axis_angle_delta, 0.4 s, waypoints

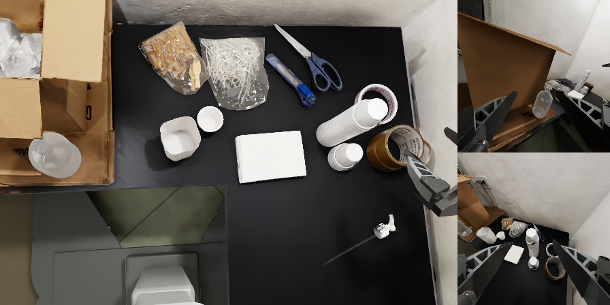R 248 -404 306, 75 32 -59, 36 -93 -4, 82. L 206 331 233, 80 -57 -21, -52 -82 23, 82. Camera 145 -2 921, 16 -15 -98, -5 -99 14

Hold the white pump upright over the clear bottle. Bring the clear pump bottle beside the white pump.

left position: 2.1 -8.8 -12.3; rotation: 0.76 -0.43 -0.48 15.1
